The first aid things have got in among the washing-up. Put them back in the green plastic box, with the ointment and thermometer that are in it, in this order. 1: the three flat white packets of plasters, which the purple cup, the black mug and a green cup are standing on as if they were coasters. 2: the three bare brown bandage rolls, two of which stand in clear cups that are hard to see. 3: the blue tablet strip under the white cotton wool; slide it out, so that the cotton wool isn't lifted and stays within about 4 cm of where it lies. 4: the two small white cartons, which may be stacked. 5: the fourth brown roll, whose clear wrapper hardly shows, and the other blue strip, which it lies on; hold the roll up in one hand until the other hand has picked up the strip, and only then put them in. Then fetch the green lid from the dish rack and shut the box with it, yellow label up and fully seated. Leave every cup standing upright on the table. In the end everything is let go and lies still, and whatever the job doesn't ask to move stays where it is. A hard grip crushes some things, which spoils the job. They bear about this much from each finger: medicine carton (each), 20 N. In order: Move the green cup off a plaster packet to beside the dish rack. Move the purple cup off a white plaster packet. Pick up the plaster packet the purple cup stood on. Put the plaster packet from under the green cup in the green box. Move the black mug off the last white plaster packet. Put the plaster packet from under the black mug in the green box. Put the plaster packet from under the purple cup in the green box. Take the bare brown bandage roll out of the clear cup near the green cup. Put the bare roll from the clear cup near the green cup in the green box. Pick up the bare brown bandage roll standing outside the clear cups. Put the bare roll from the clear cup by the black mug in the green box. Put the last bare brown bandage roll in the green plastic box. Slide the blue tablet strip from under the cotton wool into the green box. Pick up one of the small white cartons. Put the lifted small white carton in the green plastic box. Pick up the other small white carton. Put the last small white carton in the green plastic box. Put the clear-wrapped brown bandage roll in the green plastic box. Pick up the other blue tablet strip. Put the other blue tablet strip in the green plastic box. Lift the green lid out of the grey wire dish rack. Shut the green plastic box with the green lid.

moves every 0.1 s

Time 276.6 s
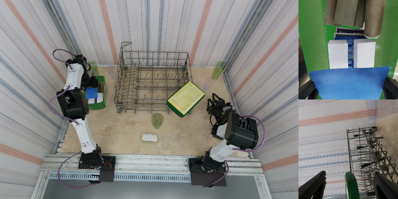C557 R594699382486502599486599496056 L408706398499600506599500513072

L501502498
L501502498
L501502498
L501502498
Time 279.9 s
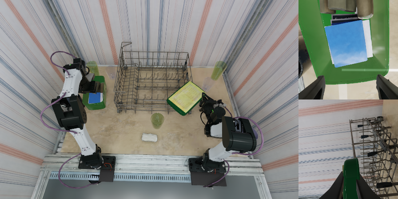C557 R580694384486500599487599498012 L410700388497599515600503496060

R505463504 L502460489526520509500
R504462506 L502459490527520509500
R503464506 L502458490527520508500
R499463505496498498490 L502458490528520508500
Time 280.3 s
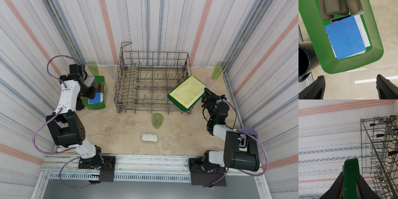C557 R581682385486499599487599500012 L411694380495594533597513478060

R495459505496497495490 L503458489528520508500
R495469504497497495490 L503465496522515505500
R489469504497496494490 L505466499521514505500
R482470503495494493490 L506468500521514504500
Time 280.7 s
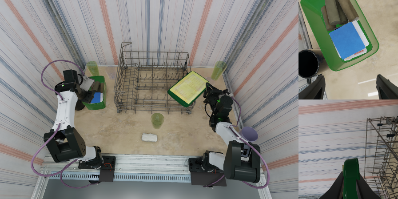C557 R579673387484502599491600497012 L412689376497588547592521466060

R478462503497493491490 L508470494520514504500
R477451502499493490490 L510465493522515505500
R477452501499493490490 L512463495523515505500
R478457501498494490490 L513466495522515505500
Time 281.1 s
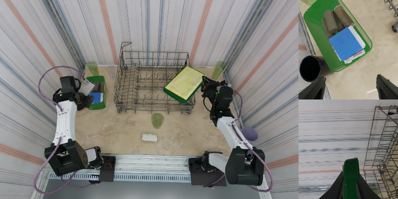C557 R571661390476505597499600495012 L414685371501581558586529458060

R487470498498497493490 L517466494523516506500
R496483496498499495490 L521464492525518506500
R502491496499500497490 L526462491527520507500
R502488496 L530460492528521507500
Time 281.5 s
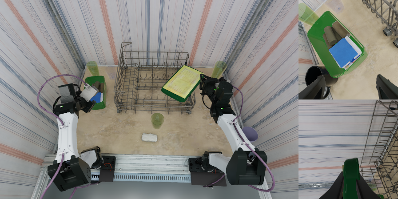C557 R569659390474510596504600491012 L420681366508571570577540451060

R502483496503500498490 L534462494528522508500
R502482496503500499490 L537463495528522508500
R502482496503500499490 L541464495528523508500
R502481496503500499490 L543464496528523508500
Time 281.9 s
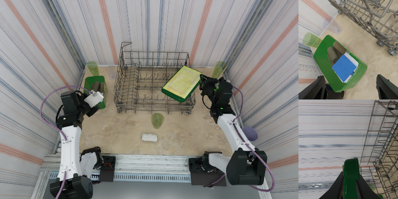C557 R568660390474511596504599490012 L430677362518558579564554446060

R502481496504500499490 L545464496528522508500
R502480497504500499490 L546464497528522507500
R502479497504500499490 L547464497529521507500
R502480497504500499490 L547464498529519506500
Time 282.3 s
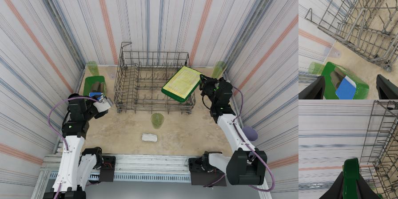C557 R568660390474511596504599490012 L445675360535545582547568443060

R502479497504500499490 L532466499524513504500
R502479497504500499490 L529465501524510504500
R502479497504500499490 L529465502525509504500
R502479497504500499490 L528468500523508503500
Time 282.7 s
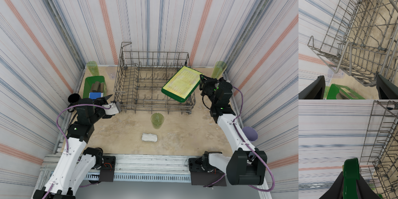C557 R568660390474511596504599490012 L457673358547537580533577445060

R502479497504500499490 L530467500524509502500
R502481496504500499490 L531464502526508502500
R501485496504500500490 L529465502524507501500
R500493497 L533464502525508500500
